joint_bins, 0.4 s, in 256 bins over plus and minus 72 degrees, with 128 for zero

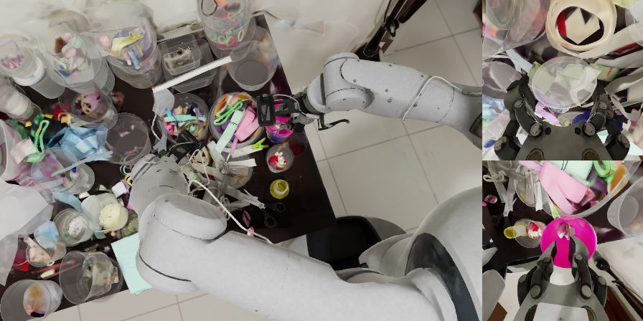R joints -18 -105 13 -52 -33 -15 67, 413 220 143, 6 40 -92, 98 -18 -1, 23. L joints 163 34 -102 -72 23 -18 2, 373 541 24, 25 -3 -97, -79 -58 -19, 108. Camera 149 398 1029, 21 -5 -98, -24 -97 0

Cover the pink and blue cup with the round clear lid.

128 153 135 86 132 146 140 104 88 118 145 107 134 117 108 198
